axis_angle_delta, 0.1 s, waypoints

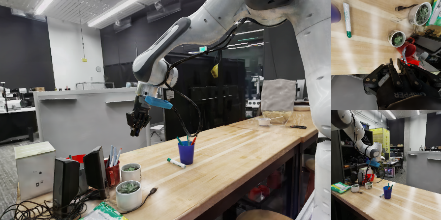R 628 169 175, 16 27 -95, -21 95 23, 21. Camera -26 547 358, 76 -64 -12, -65 -76 -4

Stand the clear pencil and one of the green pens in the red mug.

position: -2.2 -7.7 0.9; rotation: 0.15 0.07 0.99 18.3; gripper: 2.4
